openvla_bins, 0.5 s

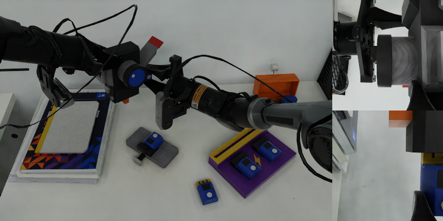R -41 -83 661, -81 -39 43, 5 -78 -63, 33. L -116 -106 569, 67 -2 74, -65 -51 57, 38. Camera 581, -4 -67 -74

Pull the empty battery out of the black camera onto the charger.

129 127 129 128 128 128 55 127 129 128 126 130 130 57
